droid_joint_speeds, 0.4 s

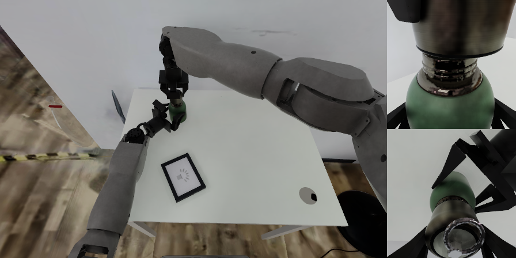R joints -79 -4 90 53 15 42 80, 693 129 149, -1 0 -100, -4 100 0, 53. L joints 10 15 -9 -79 14 -2 37, 693 131 58, 73 -68 -5, -68 -73 0, 75. Torso joints -345. Camera 162 62 681, 57 0 -82, 0 -100 0

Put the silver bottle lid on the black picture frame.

[-0.03, -0.01, -0.01, 0.03, -0.03, -0.02, 0.04, 0.87, 0.00, 0.00, 0.00, 0.00, 0.00, 0.00, 0.00, 0.62, 0.000]
